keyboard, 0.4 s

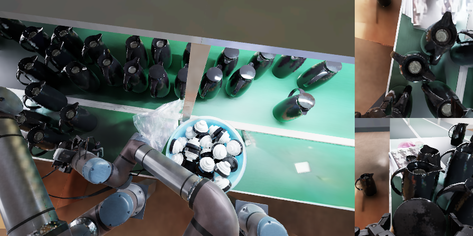R -481 797 67, -74 62 28, 35 0 94, 88. L -599 666 142, 0 100 0, -1 0 100, 87. Camera 1001, 0 97 26, 100 0 0

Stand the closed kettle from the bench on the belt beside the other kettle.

R> a1 x27
